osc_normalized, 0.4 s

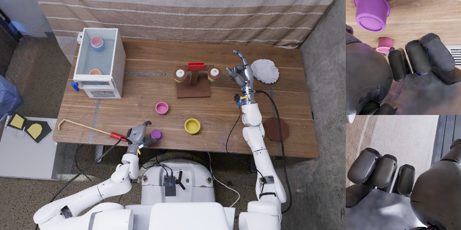R 663 -203 356, 36 87 33, -93 34 13, 95, tips -63 -110 232, -68 -224 231, -22 -142 136, 2 -144 130, 17 -149 127. L 411 150 71, 20 -37 -90, 87 48 0, 79, tips -81 126 215, -85 219 215, -40 149 120, -16 154 117, 1 158 112. Camera 50 49 1221, 38 0 -93, 2 -100 1

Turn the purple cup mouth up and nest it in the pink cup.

[0.000, 0.000, 0.000, 0.000, 0.000, 0.000, -1.00, 0.000, 0.000, 0.000, 0.000, 0.000, 0.000, 0.000, 0.000, 0.000, 0.000, 0.000, 0.000, 0.000, 0.000, 0.000, -0.021, -0.073, -0.121, 0.000, 0.000, 0.000, -0.65, 0.000, 0.000, 0.000, 0.000, 0.000, 0.000, 0.000, 0.000, 0.000, 0.000, 0.000, 0.000, 0.000, 0.000, 0.000]
